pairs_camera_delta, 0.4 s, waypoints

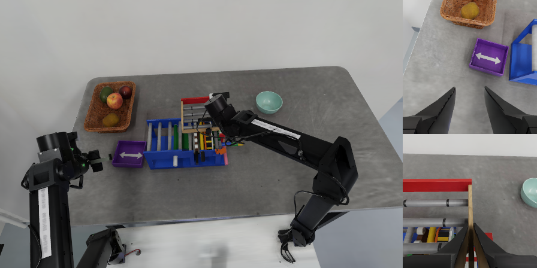R 73 -74 854, -3 -29 96, 100 -8 1, 6. L -345 86 723, -11 -1 99, 97 -21 11, 35. Camera 865, -1 -57 -82

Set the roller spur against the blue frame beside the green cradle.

R: position x=+0 y=-14 z=+14 rotation rx=+0.3 ry=-0.1 rz=+0.2 grip=-6 | L: position x=+0 y=+0 z=+0 grip=-1
